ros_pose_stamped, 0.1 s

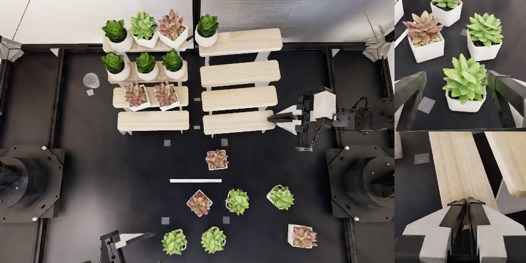R 168 -209 67, 11 86 -49, 99 -13 -1, 0. L -152 94 101, 35 -87 -35, -92 -39 4, 57. Camera -4 -4 713, 21 0 -98, 0 -100 0
right_pose: {position: {x: 0.1677, y: -0.2092, z: 0.0669}, orientation: {x: -0.652, y: -0.567, z: -0.377, w: 0.334}}
right_gripper: {position: 0.0000}
left_pose: {position: {x: -0.1521, y: 0.0944, z: 0.1014}, orientation: {x: 0.690, y: -0.447, z: 0.465, w: 0.327}}
left_gripper: {position: 0.0573}

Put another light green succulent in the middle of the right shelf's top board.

right_pose: {position: {x: 0.1657, y: -0.2109, z: 0.0623}, orientation: {x: -0.654, y: -0.571, z: -0.369, w: 0.331}}
left_pose: {position: {x: -0.1644, y: 0.1051, z: 0.0889}, orientation: {x: 0.664, y: -0.482, z: 0.462, w: 0.337}}
left_gripper: {position: 0.0582}
